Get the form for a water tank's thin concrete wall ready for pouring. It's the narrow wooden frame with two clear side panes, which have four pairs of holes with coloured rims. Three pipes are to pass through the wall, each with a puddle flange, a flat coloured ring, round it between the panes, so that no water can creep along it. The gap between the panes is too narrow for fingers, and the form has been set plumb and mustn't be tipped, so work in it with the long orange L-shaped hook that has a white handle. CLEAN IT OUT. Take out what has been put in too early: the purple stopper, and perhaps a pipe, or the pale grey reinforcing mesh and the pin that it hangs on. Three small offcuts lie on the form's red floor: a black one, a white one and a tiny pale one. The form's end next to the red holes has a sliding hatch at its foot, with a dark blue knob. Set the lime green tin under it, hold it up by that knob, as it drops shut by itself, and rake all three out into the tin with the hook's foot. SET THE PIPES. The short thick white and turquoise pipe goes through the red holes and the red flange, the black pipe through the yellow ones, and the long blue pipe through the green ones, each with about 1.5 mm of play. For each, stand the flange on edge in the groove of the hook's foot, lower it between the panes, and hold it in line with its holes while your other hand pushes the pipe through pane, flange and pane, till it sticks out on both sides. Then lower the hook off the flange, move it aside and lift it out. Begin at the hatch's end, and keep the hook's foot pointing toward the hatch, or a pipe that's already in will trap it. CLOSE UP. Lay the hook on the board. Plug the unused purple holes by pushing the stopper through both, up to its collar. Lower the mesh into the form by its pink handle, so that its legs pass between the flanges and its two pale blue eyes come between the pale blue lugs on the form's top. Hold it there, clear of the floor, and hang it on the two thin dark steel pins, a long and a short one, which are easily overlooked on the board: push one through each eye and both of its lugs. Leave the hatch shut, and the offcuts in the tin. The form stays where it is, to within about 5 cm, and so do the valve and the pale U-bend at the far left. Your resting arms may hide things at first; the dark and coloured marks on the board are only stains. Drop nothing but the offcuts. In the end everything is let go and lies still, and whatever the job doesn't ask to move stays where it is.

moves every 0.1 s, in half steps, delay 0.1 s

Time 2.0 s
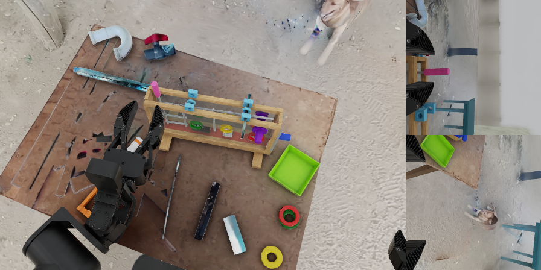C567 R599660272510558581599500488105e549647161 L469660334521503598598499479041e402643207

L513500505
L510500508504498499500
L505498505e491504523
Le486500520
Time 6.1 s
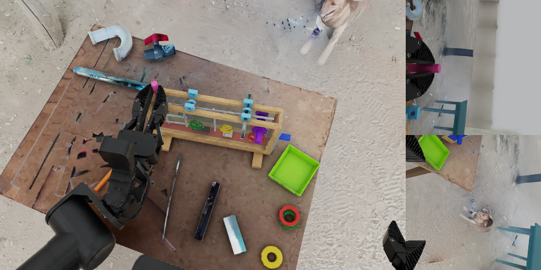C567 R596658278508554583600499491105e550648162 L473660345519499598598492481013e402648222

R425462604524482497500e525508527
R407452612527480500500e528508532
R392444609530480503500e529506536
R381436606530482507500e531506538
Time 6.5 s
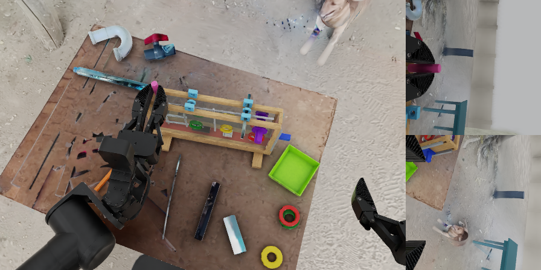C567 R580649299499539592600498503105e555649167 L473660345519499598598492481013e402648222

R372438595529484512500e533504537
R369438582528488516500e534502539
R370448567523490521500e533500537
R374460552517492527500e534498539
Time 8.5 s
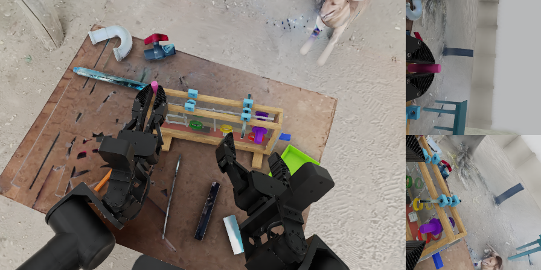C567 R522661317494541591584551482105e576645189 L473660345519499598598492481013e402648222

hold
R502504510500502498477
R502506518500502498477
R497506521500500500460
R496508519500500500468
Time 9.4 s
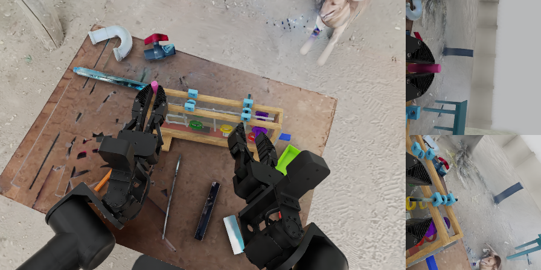C567 R523664323495541591584551482042e574647193 L473660345519499598598492481013e402648222

R497504515500500500483
R496504511500500500494
R496504511
R494504512
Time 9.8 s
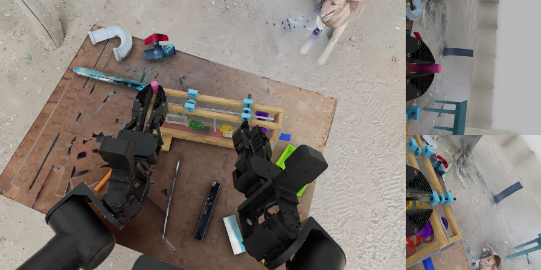C567 R523665325496541591584550481022e573647195 L473660345519499598598492481013e402648222

R494504512
R496504507
R497502503
R496500501
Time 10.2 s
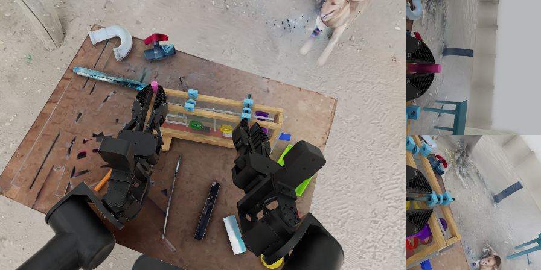C567 R523665327496541591584551481022e572647196 L473660345519499598598492481013e402648222

R496500501500500500478
R496500501500500500478
R498502500500500500485
R500502500500500498495
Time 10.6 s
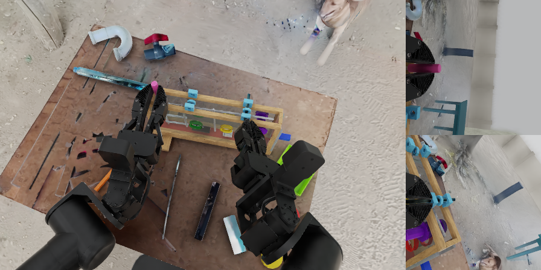C567 R522665327496541591584551481005e572648197 L473660345519499598598492481013e402648222

R500502500500500500495
R500502500500500500495
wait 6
R499502494498502500495
R498502490496506501495
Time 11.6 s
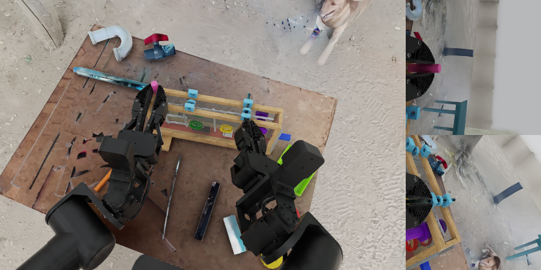C567 R522665327496541591584551481005e572648197 L473660345519499598598492481013e402648222

R497502488496506501495
R497502488
R497502486
R496502484
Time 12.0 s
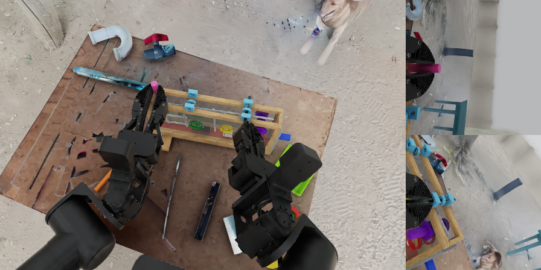C567 R522665326498542591583551478005e571648196 L473660345519499598598492481013e402648222

R499502486
R499502486
R499500486
R497500486
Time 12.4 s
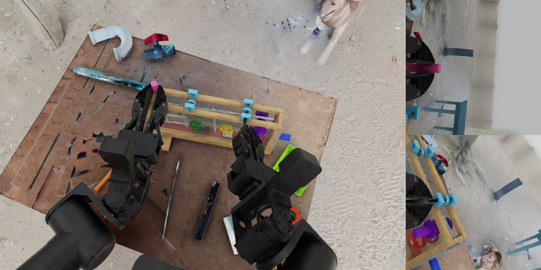C567 R521665323498542591583551478005e571648194 L473660345519499598598492481013e402648222

R497502488
R499502486
R499500486
R498500484
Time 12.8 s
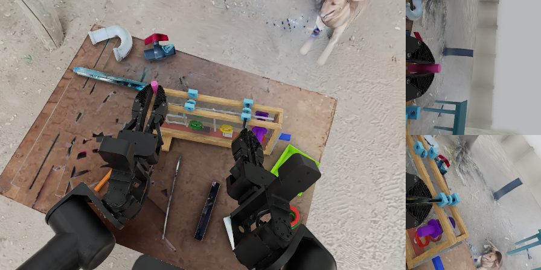C567 R521665321498542591583551478005e571648193 L473660345519499598598492481013e402648222

R499500488
R497500488
R499500486
R498500484
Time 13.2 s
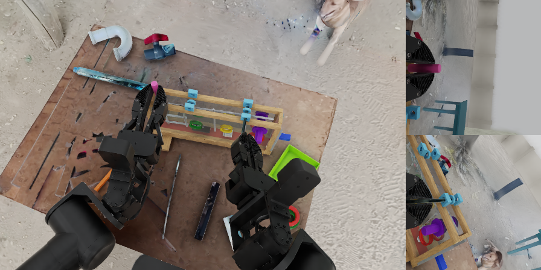C567 R520665319498542591583551478005e571648191 L473660345519499598598492481013e402648222

R499500488
R499500488
R499500486
R499500486
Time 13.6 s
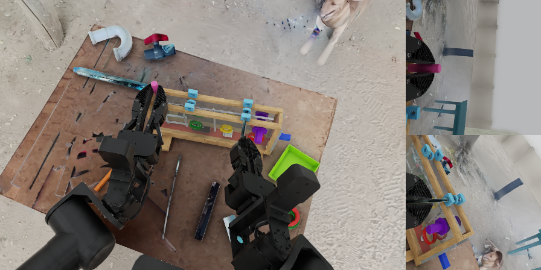C567 R520665317498542591583551478005e572648189 L473660345519499598598492481013e402648222

R499500488
R499500488
R499500486
R499500486
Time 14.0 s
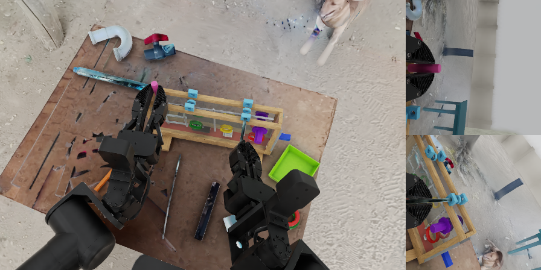C567 R520665315498542591583551478005e572648188 L473660345519499598598492481013e402648222

R499500488
R499500488
R499500486
R499500486
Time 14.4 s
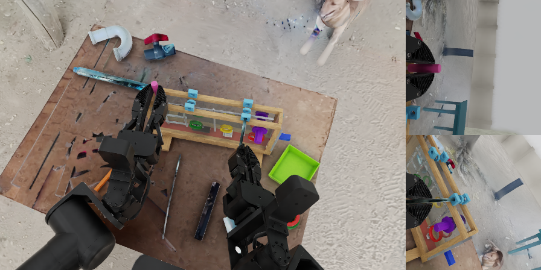C567 R519665313498542591583551478005e572647186 L473660345519499598598492481013e402648222

R499500488
R499494494
R498492499
R498492500
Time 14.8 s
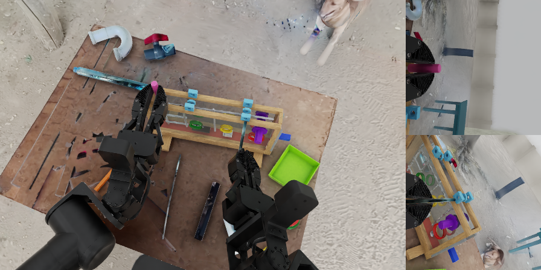C567 R519666311499543590584550477005e572647185 L473660345519499598598492481013e402648222

R498492500
R500492500
R500492500
R500494500
hold
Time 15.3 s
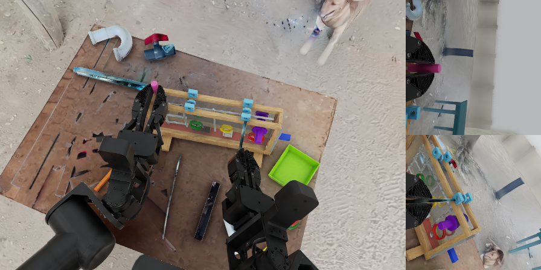C567 R519666311498543590583550478005e573647185 L473660345519499598598492481013e402648222

hold
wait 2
R498510490501490494495
R495522481504480489495
R498538484505472485495
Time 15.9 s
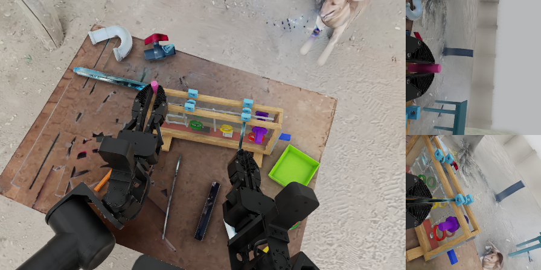C567 R518666310495541591585549482005e575646184 L473660345519499598598492481013e402648222

R500546490504468481495
R507552494503468479495
R505548497503468479495
R507550496503468479495
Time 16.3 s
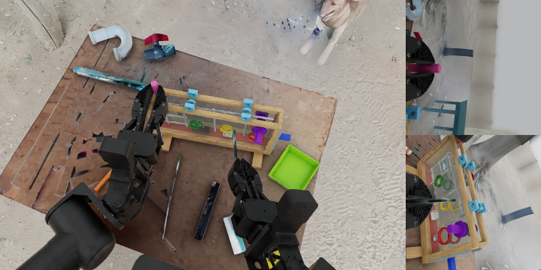C567 R517674308479539590592538505005e584640183 L473660345519499598598492481013e402648222

R505548497505466478495
R507552496505466478495
R507552496503468479495
R507550496503468479495
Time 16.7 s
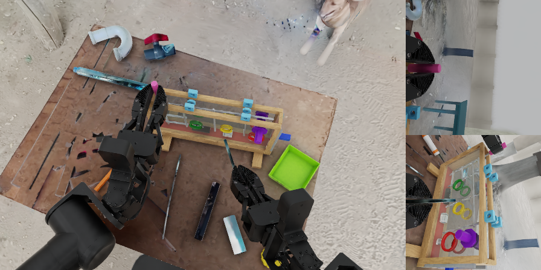C567 R517683307463540584593524529005e590635185 L473660345519499598598492481013e402648222

R506548499504468481495
R508550498504468481495
R508550498504468481495
R508550498504470481495
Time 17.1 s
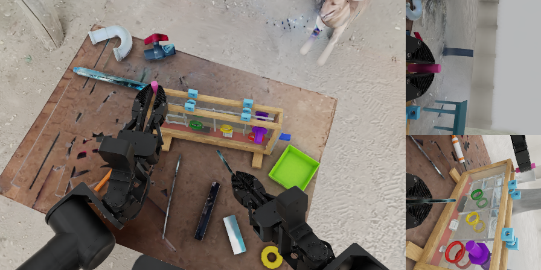C567 R517692305450543575585511551005e593633189 L473660345519499598598492481013e402648222

R506552499504472483495
R502532501502484491495
R503528503501494496495
R499528502
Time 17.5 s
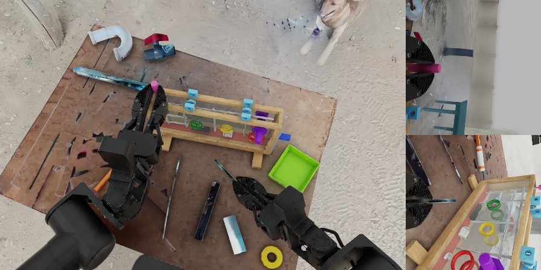C567 R518700305443546568577502564005e593633193 L473660345519499598598492481013e402648222

R498532499
R498528499500498498495
R497522497
R498518499
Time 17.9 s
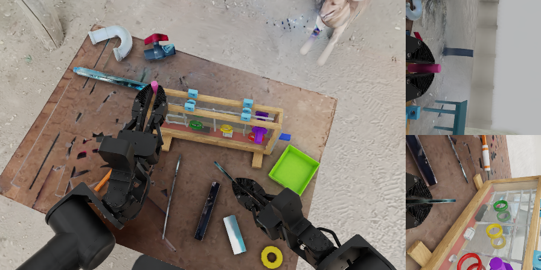C567 R518705305443547567576500565005e591635194 L473660345519499598598492481013e402648222

R498514500
R498516499
R497516497
R497518497
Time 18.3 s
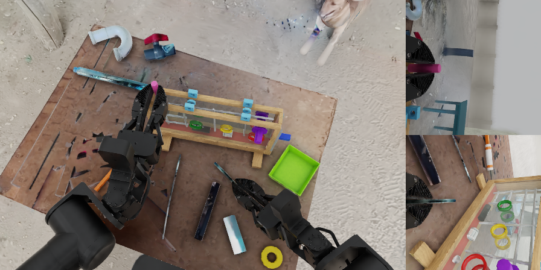C567 R519707306443547567576500565005e590635195 L473660345519499598598492481013e402648222

R495514497
R495508497
R495504497
R498504499498500500515
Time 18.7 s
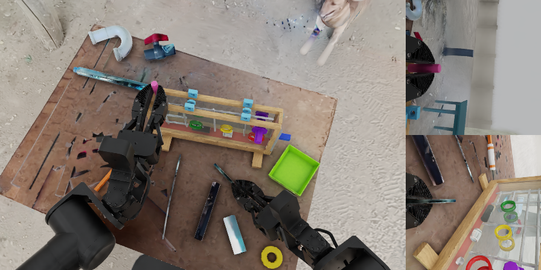C567 R519709305443547567576500565005e589636195 L473660345519499598598492481013e402648222

R498504499498500500515
R498502499498500500513
R498502499500500502506
hold
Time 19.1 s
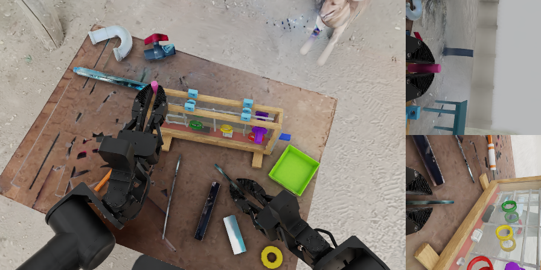C567 R518709305442547567576500565018e589636195 L473660345519499598598492481013e402648222

hold
hold
hold
R502470501499504502500 L502490500
R507440504499508504500 L502480500501500504490
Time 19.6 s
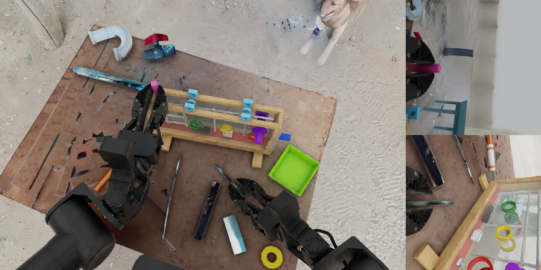C567 R518709305442547567576501565019e589636195 L473660345519499598598492481013e402648222

R508442506501506504500 L500482500
R510458508500514508500 L500480502501500504490
R515462511497526513500 L500478502499500506490
R515460511498530517507 L500470502501500506490
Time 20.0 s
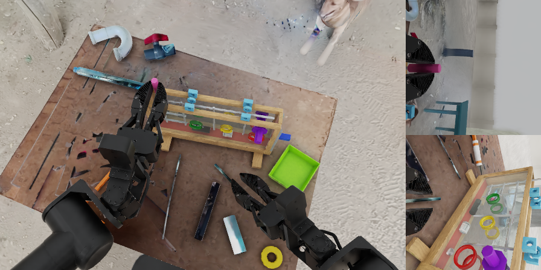C567 R520699306446545572582506557019e592634192 L474657345519500598598495481013e401647223

R513462511498530519507 L500470502501500506490
R515466511496530519508 L500452502
R513464511496528517505 L500430500
R508472508498518511500 L500440500
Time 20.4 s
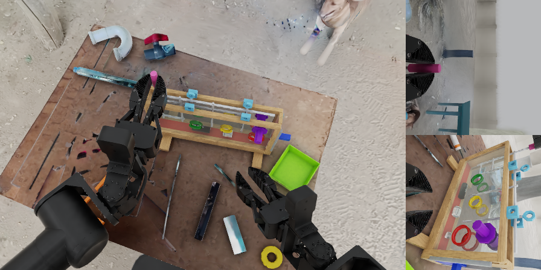C567 R523693309458541581591518538026e591634188 L474649345519501598598499481013e399646224

R506472509501518512500 L500444500
R513470511497526515500 L500438502
R506476509499520513500 L500440502
R506472509499518513506 L500438502e512506507
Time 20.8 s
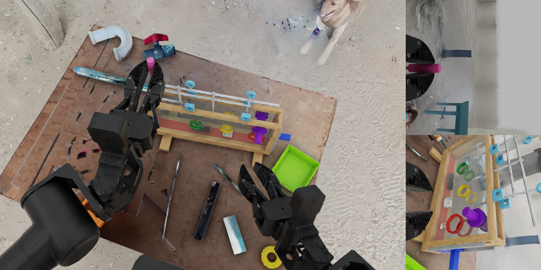C567 R525688310467539586593527524028e590636185 L474638345519501598598499481013e398646226

R512470509497524515506 L500434502e515510511
R507472511501520512505 L499438502
R506474509499520513505 L499438502
R512470509497526515500 L498436500
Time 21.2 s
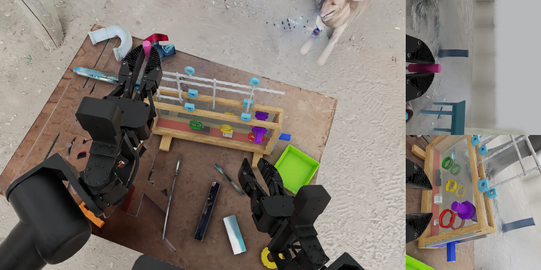C567 R527684312476538589593535510034e587638184 L474627345519501598598499481013e401648228

R509470510501518512500 L498438500
R506472509499520513500 L489460505492494485490
R515470511497528515500 L479480507482490473490
R509462512498528519500 L471468507482488467490
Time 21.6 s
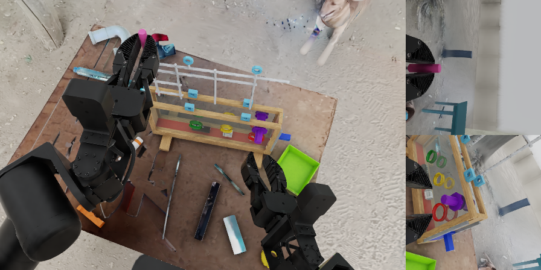C567 R529679314488539591590542494036e583640183 L473620345518505598598492483013e406650231

R511468512498526517500 L469470507482488467490e551516523
R508478508500514510500 L469470509480488468490e548514538
R501488504501504506500 L470470511481488472490
R504496499 L469468509483488469490
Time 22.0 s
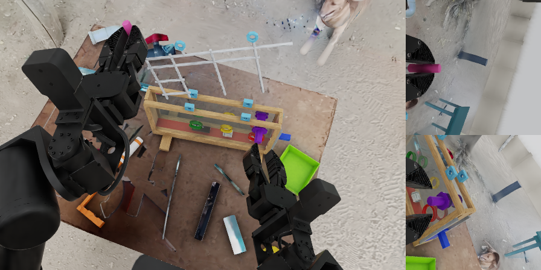C567 R530674316496539592585550482036e579643183 L468616346512518598595468494013e418654235

R504498499 L469468509482488467490e551504552
L470470511482488467490e527498564
R504498501 L470474513481488470490
L472476511480488468490
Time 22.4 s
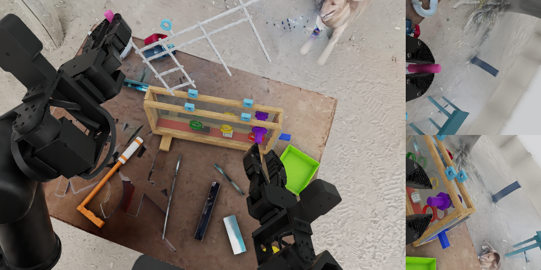C567 R530674315496539592584551482036e579643183 L463611347510529595585448507013e427655245

L474472510482488467490e473486560
L476474510480490468490e303444562
L477480507479492472490
L480492503473492473490e179246605
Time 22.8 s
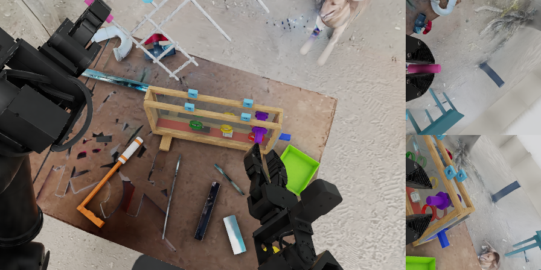C567 R531674315496539592584551482036e579643183 L458605349511537592571432519013e414648257

L473500500469488472490e258252589
L466506502469486474490e336292563
L468508503477486483490e400348538
L476498503487490489490e453414517
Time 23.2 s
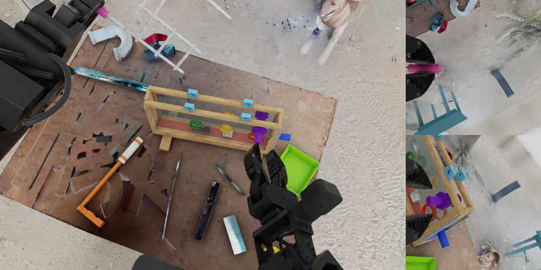C567 R531674315496539592584551482036e579643183 L455604349514547587558425531013e380621268

L490494500492496492490
L490488502494498491490
L491488504495496489490e486468501
L489490507495496489490e482458502
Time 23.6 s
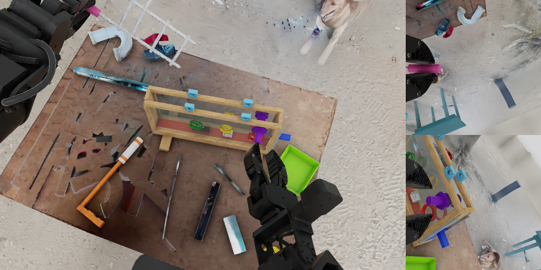C567 R531673315496539592584551482036e579643183 L452603349514552584552424539013e375611271

L492492502494496491490
L494494501497498495490
L499494502e496490501
Le496490499
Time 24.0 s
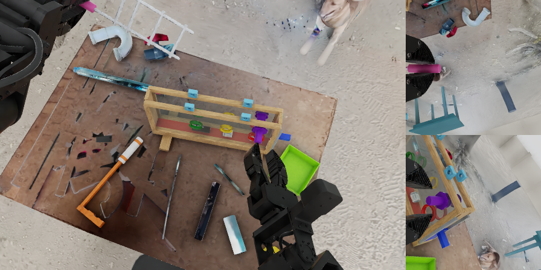C567 R531673315496539592584551482036e579643183 L451602349516554583547422542013e373607271

hold
hold
hold
L495506505499498502490e500500500
L486526518493498506490e500504498
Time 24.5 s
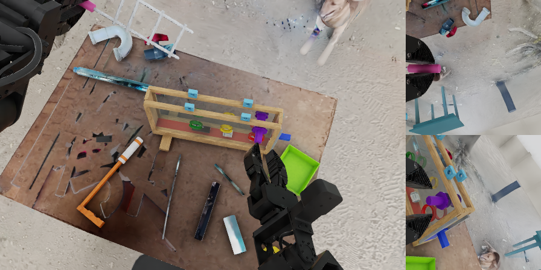C567 R531673315496539592584551482036e579643183 L451602349516554583547422542013e373606271

L470554532486496511490e500508492
L451584544479492515490e499514488
L435614548472492519490e498520484
L418638544466492520490e499522478
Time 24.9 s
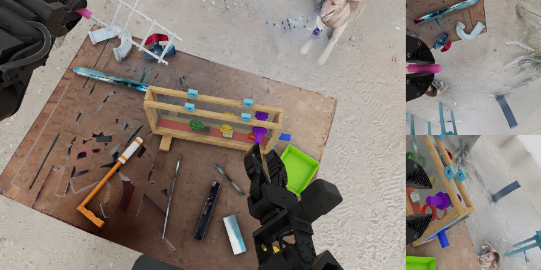C567 R531673315496539592584551482036e579643183 L444615356508564576552432551013e373608269

L403660533459494520490e498524472
L391676515455494519490e497524470
L379686493450494516490e497522468
L376688469449494510490e496522466
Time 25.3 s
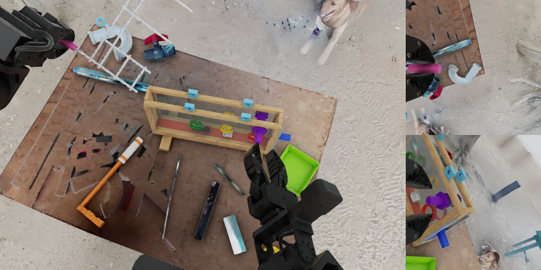C567 R531673315496539592584551482036e579643183 L426647361496583555558457569013e372612264

L375682447450494505490e496520464
L380670423451496501490e495518462
L389652409454496498490e496514464
L400630404460494495490e496512466
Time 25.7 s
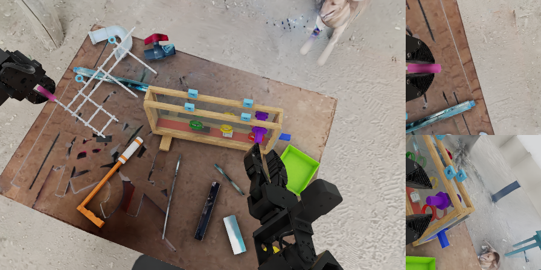C567 R531673315496539592584551482036e579643183 L402681349493597524558485580013e371616257

L416606404466494494490e495508470
L433582415472494492490e496506474
L452556433480496494490e497504480
L470532460489496496490e499502488
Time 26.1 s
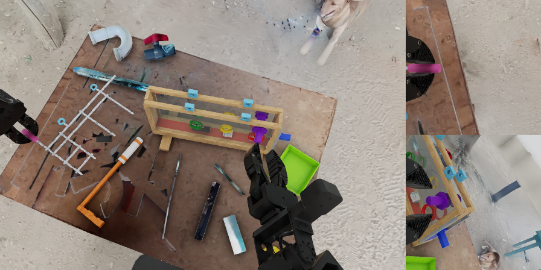C567 R531673315496539592584551482036e579643183 L387701332497600501555500583013e371618251

L488512482e499500494
L497502497
hold
hold
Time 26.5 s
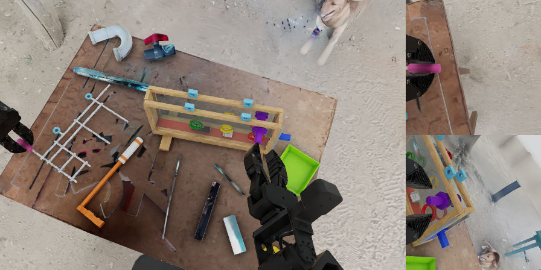C567 R531673315496539592584551482036e579643183 L385704328498600498554503584013e370618250

hold
L502504500
L500508500
L500510500e490478511
L500510500e487472513
L497510495
L501514494
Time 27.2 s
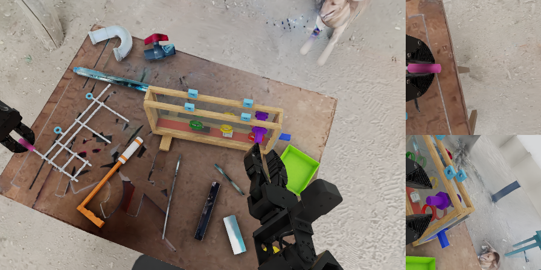C567 R531673315496539592584551482036e579643183 L385705329498600499554502584013e369615252

L500512498
L498510500e494482512
L499510502e493480514
L495512497
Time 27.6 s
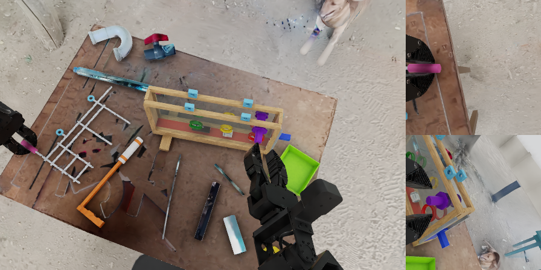C567 R531673315496539592584551482036e579643183 L385708328499600499554502584013e369614253

L499514494
L500508500
L500508502
L500510502
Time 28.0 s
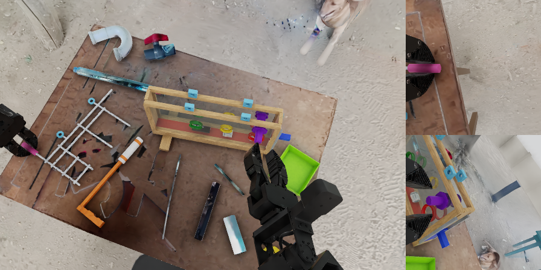C567 R531673315496539592584551482036e579643183 L385710328498600498554503584013e369613254

L500512502e500494510
L500510500e498492511
L498504499
L498504499
